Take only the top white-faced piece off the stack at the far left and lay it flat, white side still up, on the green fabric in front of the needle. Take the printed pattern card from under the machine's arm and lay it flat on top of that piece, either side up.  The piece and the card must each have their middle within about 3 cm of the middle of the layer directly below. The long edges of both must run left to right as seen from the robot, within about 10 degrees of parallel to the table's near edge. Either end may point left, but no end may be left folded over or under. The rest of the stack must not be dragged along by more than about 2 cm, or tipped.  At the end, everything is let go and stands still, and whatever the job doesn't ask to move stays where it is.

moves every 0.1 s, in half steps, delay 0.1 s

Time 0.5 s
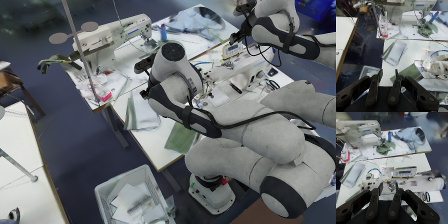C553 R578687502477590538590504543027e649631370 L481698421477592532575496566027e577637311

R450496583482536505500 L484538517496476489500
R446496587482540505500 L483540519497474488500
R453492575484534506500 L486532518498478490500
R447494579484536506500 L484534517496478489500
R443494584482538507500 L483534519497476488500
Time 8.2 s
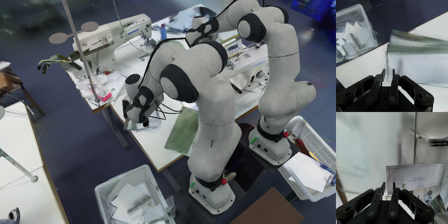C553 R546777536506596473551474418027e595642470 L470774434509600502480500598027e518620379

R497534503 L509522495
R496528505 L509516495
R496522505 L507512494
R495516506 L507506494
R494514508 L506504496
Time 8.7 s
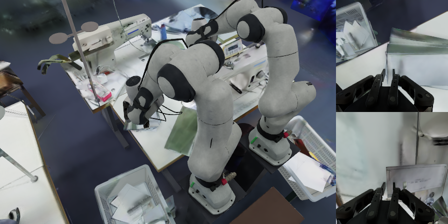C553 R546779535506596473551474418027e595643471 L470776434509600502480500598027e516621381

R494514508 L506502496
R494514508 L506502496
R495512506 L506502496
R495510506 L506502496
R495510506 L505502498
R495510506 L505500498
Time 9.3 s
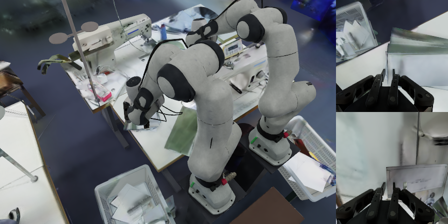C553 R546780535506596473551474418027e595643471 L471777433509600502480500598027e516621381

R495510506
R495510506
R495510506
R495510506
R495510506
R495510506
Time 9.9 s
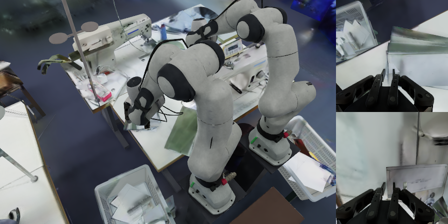C553 R546780535506596473551474418027e595643471 L471777434509600502480500598027e516621381

R495510506
R495510506 L496498498
R495510506 L496498498
R495510506499500502473 L496498498500500500473
R495510506499500502473 L496498498500500500473
R495510506500498500475 L498498499500500500476
R497506507500498500491 L499498497500500500491
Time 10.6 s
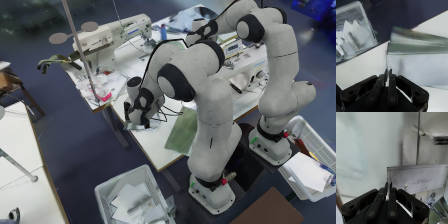C553 R546780535505596473551474418008e595643471 L471777434509600502480500598009e516621381

R498506505500498500491 L501498498500500500491
R498506505500498500491 L500498500500500500491
R498506505
R498506505
R498506505
R498506504
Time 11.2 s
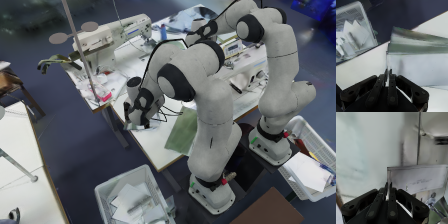C553 R546780536505596473551475418008e595644471 L471777433509600502480500598009e517621381

R501506503
R501506503
R502506501
R502506501
R502506501
R502506501
R502506501
R502506501
R502506501
R502506501
R502506501
R502506501
R502506501
R502506501
R501500503 L512472503498500499491
R500492504 L522444505496500498491
R498486505 L528416510
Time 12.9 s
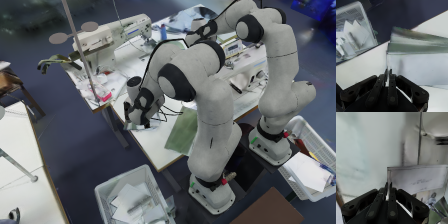C553 R545780536505596473551475418008e594644471 L472775434510599501481501598009e519620379

R498484504 L522420510
R500478504 L523414508497496503491
R500470504 L526414505495496502491
R501464503500500500491 L531414505493494501491
R502462501 L523430503494496504491
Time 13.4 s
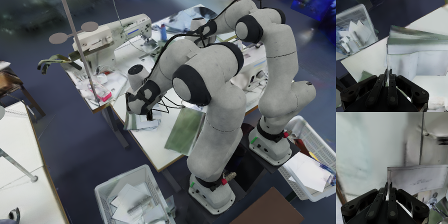C553 R544780538505597475551476418008e594645472 L478758437512599500481502598009e530615371

R503458497 L520426504494496504491
R504454495 L520424504492496503491
R504450495500500500491 L522416505492496503491
R505452494 L512428508493496506491
R508450492 L511424509493496506491
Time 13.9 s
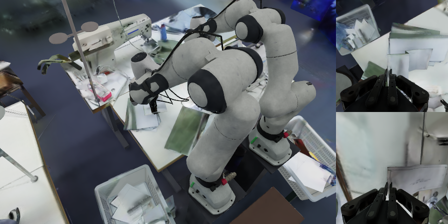C553 R543778540504597475552477418008e594644472 L483745438513599498481504598009e539613364

R509446491 L511420509491496505491
R509442491 L515412511491496505491
R509444491 L506426511492496508491
R507442490 L512426508492496508491
R507442490500500500491 L518426504490498507491
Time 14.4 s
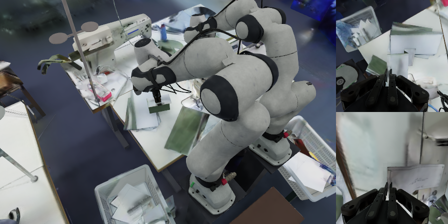C553 R542775541504597476552477417008e594644471 L490730439514599496482506598009e547613356

R507440490 L525420502489498506491
R508444488 L516432503490498507491
R510444487 L528442495492502508491
R510442487 L540452485492506508491
R510440487 L555456479490510507491
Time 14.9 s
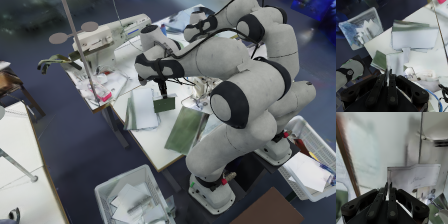C553 R542771542503597477552478417008e595642470 L497719439515599493486510599009e552614351

R510444487 L543466482492508508491
R510442487500500500491 L550478476494514508491
R508442486 L556492468494520508491
R508440486 L562500464494524508491
R508434486 L556502468497536507491
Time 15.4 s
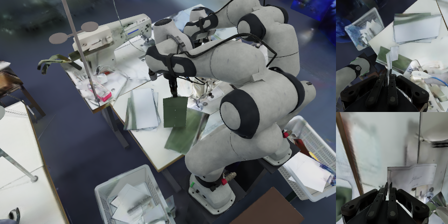C553 R541767543503597478552479417008e595641469 L512714434512598486501514599009e558616343

R510430487499500502491 L545502472499544506491
R510426487 L536500479501550507491
R510424487 L528500482501552507491
R511424485500502500491 L524500485501554507491
R511424485 L520500485500554509491
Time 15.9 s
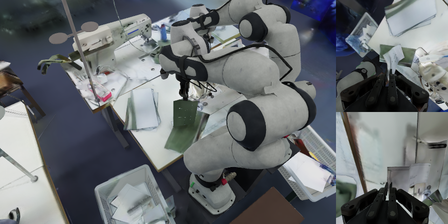C553 R541760544502598479553481417008e596638467 L522715431509598484533512594009e561618335

R511426485502502501491 L517500486500554509491
R512426483 L515498485500556511491
R511426481 L516498488501556513491
R512426479499502502491 L517496490501556513491
R513426480 L528496501501552513491
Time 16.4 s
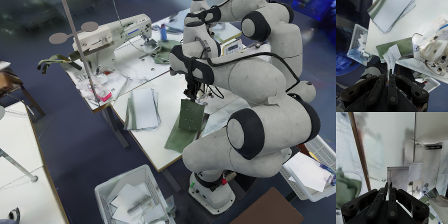C553 R540753545501598480553483417008e597636464 L531715429504599484564510577009e561620329

R513428480 L536496512501548513491
R515428481500502500491 L540496524501540513491
R513428480 L543496532501534513491
R513428480500500500491 L543496541501530512491
R513426480500500500491 L544494548502528510491
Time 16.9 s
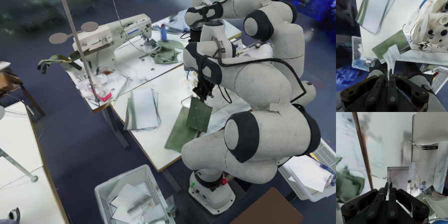C553 R540746545501598482553484417008e599633462 L542715430497599484580512559009e559621326

R513426480499502502491 L523510541502520505491
R513428480501502503491 L501528531503514503491
R515432481 L467548514503504499491
R516438479 L444562499501498498491
R517442477 L427568487502492496491
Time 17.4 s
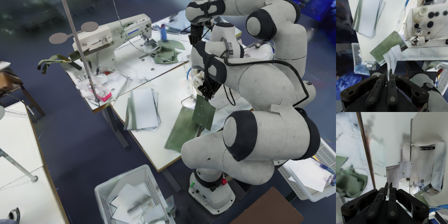C553 R540739546499599483553486416008e600631460 L544718431496599486584511553009e559621325

R515450476 L432554491503492499491
R514450478 L426554489504494500491
R514450478 L422554487506496501491
R514446478500500500491 L416560482506498501491
R514448478 L424550484
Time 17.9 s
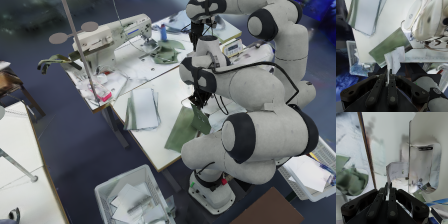C553 R540736545499599483553486416008e600630458 L535730427502599487583506556009e558620326

R516448479 L421552480505500504491
R517446477 L415552480505500504491
R517446477 L408558476505500504491
R516450479 L418550479504500506491
R516448479500502500491 L416554478502500505491
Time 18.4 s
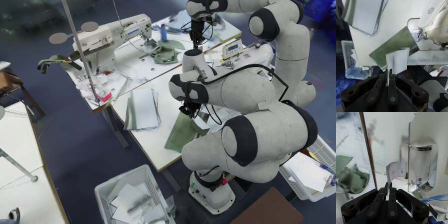C553 R540732545499599484553487416008e601629457 L525740421506599490582500557009e558620327

R516448479 L416556478502500505491
R516446479 L408564475502500505491
R517450477 L419556479
R516448479 L418562477498500504491
R514448478499502502491 L414566477497502501491
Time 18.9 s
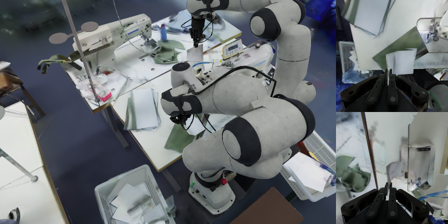C553 R540728546498599485553488416008e602628456 L515749416508600495582497557009e556618331

R514446478 L407572474497502501491
R515450476 L418562477
R517448477 L425570476496500500491
R517446477 L433574479496502498491
R516446479500500500491 L436576480498502499491
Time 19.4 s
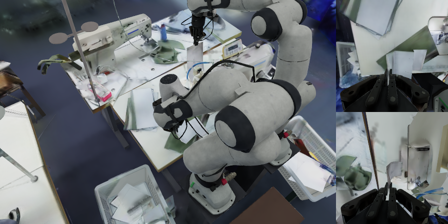C553 R540724546497599486553489416008e602627454 L506760412511599498582492557009e550615341

R516452479 L445564482
R517454477 L452558485496502500491
R517456477 L459552488496502500491
R517458477 L463550490
R517458477 L463546494498500499491
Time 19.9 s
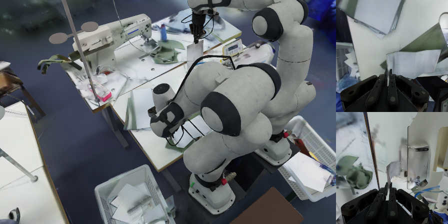C553 R539722546497599486553490416008e603626454 L502767409512599498582491556009e543613349

R517460477 L467542496
R517460477 L468538499
R517462477 L469534501498500499491
R517462477 L470532504
R517462477 L469532506
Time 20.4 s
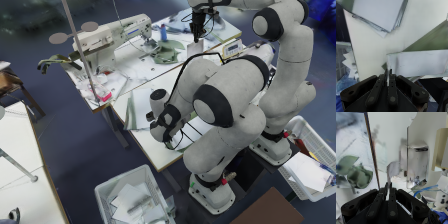C553 R539720546497599486553490416008e603626453 L501771407514599499582489557009e539613355

R517464477 L473528507
R517464477 L474524508
R517466477 L476520509
R517468477 L478516510
R515470481 L478514510
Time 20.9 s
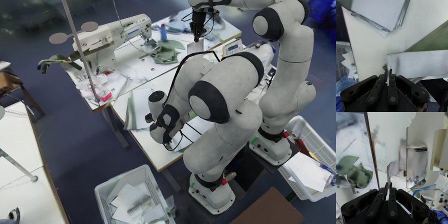C553 R540718545498599486554489416008e603625453 L500773407515599499582488557009e536613358

R511480485 L478514510
R508494488 L482514507
R506506492 L488516501
R502512495 L496514498
R501512498 L500510496
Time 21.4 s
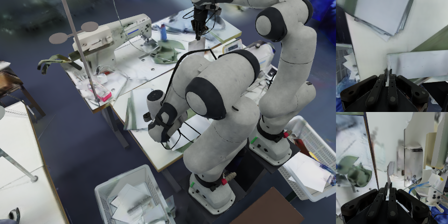C553 R542715542498599485553488416008e604624450 L497775409513599498582490556009e534613361

R498506504 L503502497
R497502507 L503498497
R497498507 L503494499
R498498505 L504492500
R498500504 L504492500
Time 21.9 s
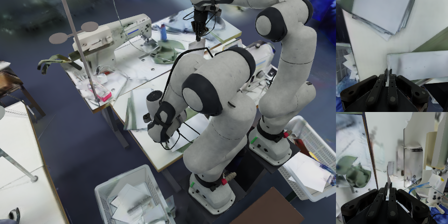C553 R542716543498599485553489416008e604624450 L497776408514599497582490556009e533613364

L504492500
L504492500
L504492500
L504492500
L504494500
L504494500
L505496498
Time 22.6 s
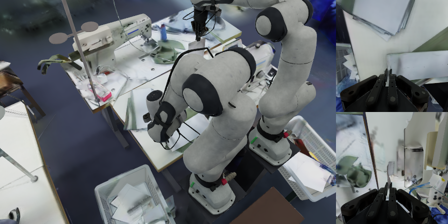C553 R542716543498599486553489416008e604624450 L497775409513599498582490556009e533613363

L503498497
L503498497
hold
hold
hold
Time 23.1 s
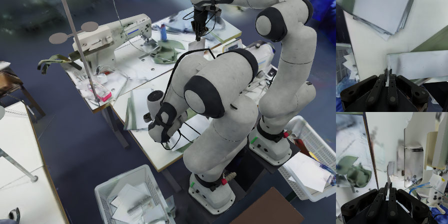C553 R542716543498599486553489416008e604624450 L497774408513599498582490556009e534613362

hold
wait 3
R499470502506496507491 L497498501500500500517
R499440502510492511491 L497496501500500500517
R500412500515486515491 L497492501500500500517
R504414495514486513491 L497492501500500500506
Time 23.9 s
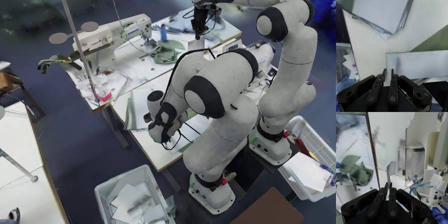C553 R541711544494599489556494417008e606622448 L498774408514599498582490556026e535613360

R506390492517482516491 L490460502
R505372489522478521491 L484430502
R504352491524474524491 L457408489499496502500
R506340492527474527491 L427396476498492504500
R509354491524476524491 L411412465496488505500
